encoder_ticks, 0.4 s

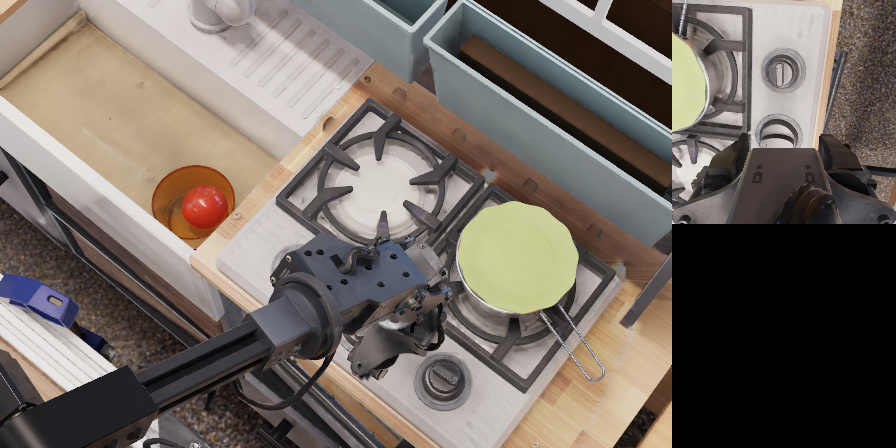R joints -13 -12 42 4 52 70, 228 -45 93, 12 1 -99, -99 -6 -12, 55. Camera 10 -164 848, 31 25 -92, 63 -78 0
1900,1911,2523,2091,2636,2848,55

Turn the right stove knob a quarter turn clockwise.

done
